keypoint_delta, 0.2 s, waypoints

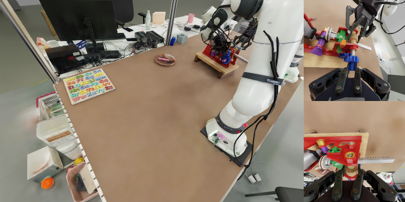R 709 460 980, -43 86 -27, 54 1 -84, 44. L 603 457 915, 70 71 -9, 46 -54 -71, 20. Camera 669, 5 76 65, 100 -7 0

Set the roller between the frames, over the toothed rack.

R500499499492502515508501487 L498503504493504505512484476
